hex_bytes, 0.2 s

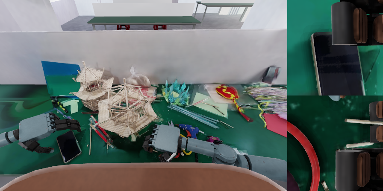R 59 577 208, 9 99 -9, 70 -13 -71, 36, tips -74 -74 107, -77 -119 114, -56 -132 113, -14 -82 62, 5 -92 54. L -394 536 252, -1 100 -3, 57 3 82, 119, tips -79 56 118, -106 188 105, -81 201 100, -12 82 61, 8 91 52. Base. Camera 600, 0 70 72, 100 0 0

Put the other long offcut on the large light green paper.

7F27F683C800800800C0D8008008008008008008008008008008008008008008008008008008008008002E1800800800800800800800800800800800800800800800800800800
